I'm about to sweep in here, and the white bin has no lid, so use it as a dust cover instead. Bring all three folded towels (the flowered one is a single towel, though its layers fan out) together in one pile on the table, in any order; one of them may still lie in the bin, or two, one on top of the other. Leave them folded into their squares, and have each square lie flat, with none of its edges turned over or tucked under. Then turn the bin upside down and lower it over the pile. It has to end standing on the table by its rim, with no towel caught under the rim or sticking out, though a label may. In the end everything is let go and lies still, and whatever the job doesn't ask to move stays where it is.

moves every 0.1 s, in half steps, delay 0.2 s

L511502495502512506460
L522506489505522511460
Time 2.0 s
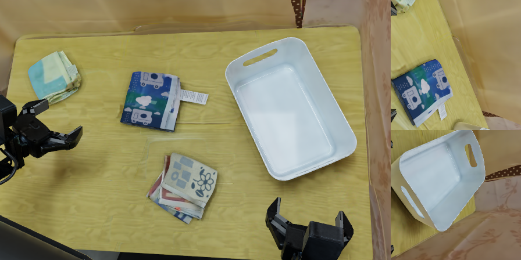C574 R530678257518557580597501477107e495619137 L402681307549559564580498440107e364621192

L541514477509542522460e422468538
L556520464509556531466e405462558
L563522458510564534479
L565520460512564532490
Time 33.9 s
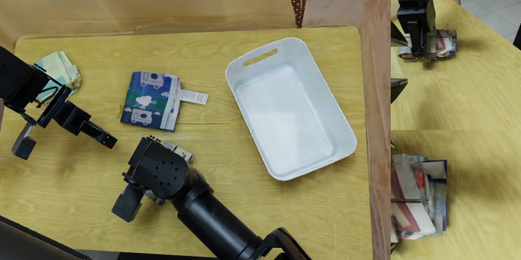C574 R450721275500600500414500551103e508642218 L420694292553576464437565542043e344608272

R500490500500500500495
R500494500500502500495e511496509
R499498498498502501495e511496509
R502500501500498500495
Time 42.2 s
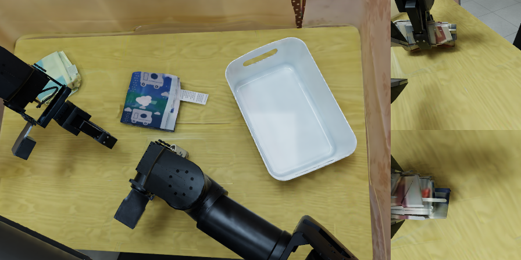C574 R450713274484598510416481550051e525639218 L420694292553576464437565542043e344608272

R512496492514500525500
R513496494516500525507
R515498493515500523500
R514498492513502523500
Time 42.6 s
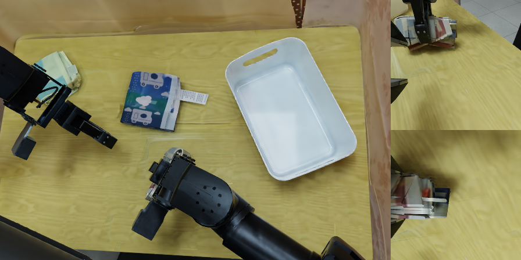C574 R451712273468593519420463547049e533639211 L420694292553576464437565542043e344608272

R514498492514502525500
R516500491514500525500
R518502490515500523500
R520504492515500523500
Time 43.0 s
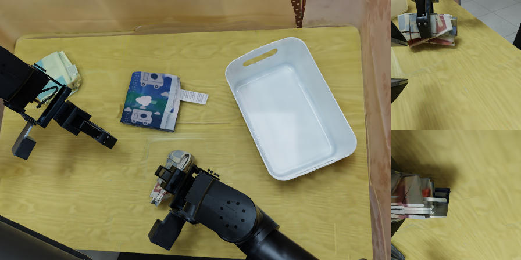C574 R453712272452583529429444543048e540637204 L420694292553576464437565542043e344608272

R519506488513500523500
R520506492509502516500
R515506493505500511500
R508500498504500505500
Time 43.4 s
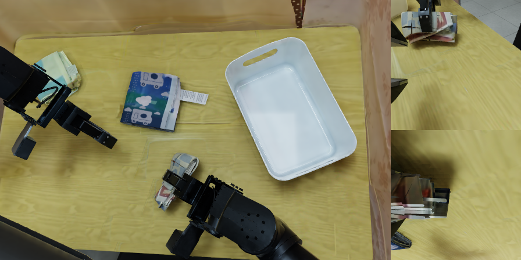C574 R456712270438569537441427536048e545634199 L420694292553576464437565542043e344608272

R506500500
hold
hold
hold
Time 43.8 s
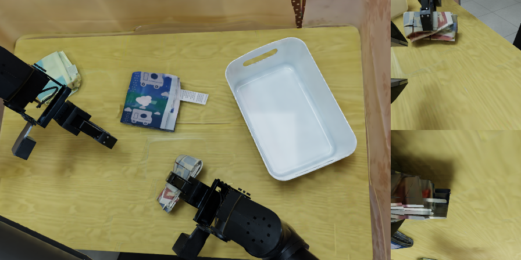C574 R457713270436567538443426535048e546634197 L420694292553576464437565542043e344608272

R502498499499500496524
R506500498496500493524
R504502499492500488516
R506504498490500482505
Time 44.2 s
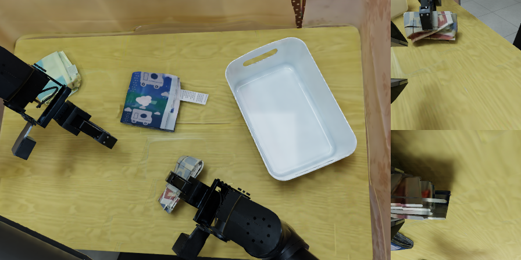C574 R458713269438569537441428536068e546634198 L420694292553576464437565542043e344608272

R504506499489500478500
R502506499487500479500
R499506498488500481500
R499506498488500481500
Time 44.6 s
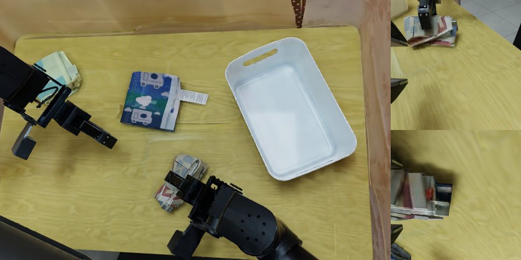C574 R459714269449580531431440541072e545634199 L420694292553576464437565542043e344608272

R501506496488498481500
R501504496488498481500
R503486497489500484500
R505470496493500490500
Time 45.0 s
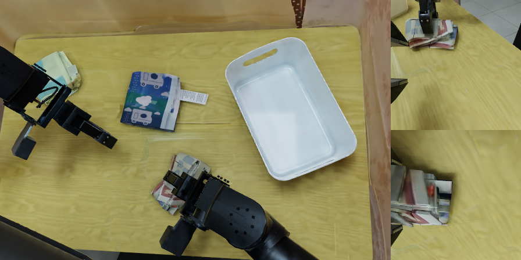C574 R460716268462589523423455546072e543635202 L420694292553576464437565542043e344608272

R510452497498500494500
R517444495
R520436490503500503500
R523430487504500507500
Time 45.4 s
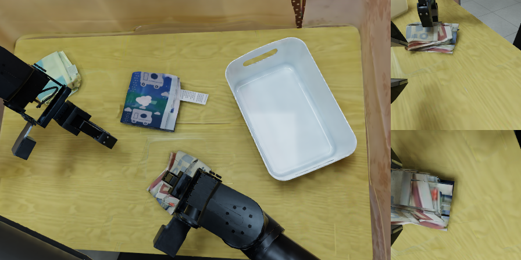C574 R462708266466592520421461547072e544634202 L420694292553576464437565542043e344608272

R523446487
R518462490501500504500
R509482495
R503494497
